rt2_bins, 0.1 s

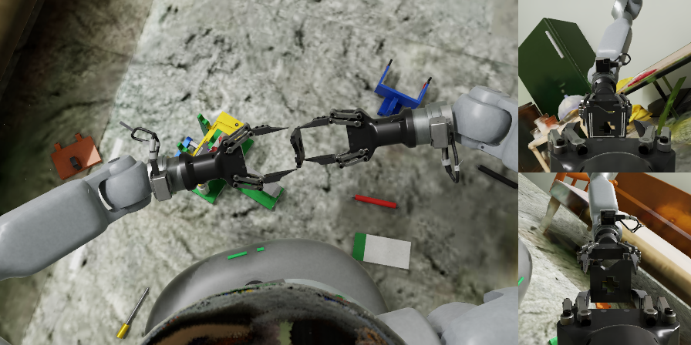R 347 -138 455, 13 95 -30, 85 5 53, 59. L 338 -102 468, 0 -100 7, -86 -4 -51, 77. Camera 115 -5 1261, 24 -5 -97, -20 -98 0

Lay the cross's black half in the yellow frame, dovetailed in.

0 128 128 128 128 128 128 206 128 127 128 128 128 128 74
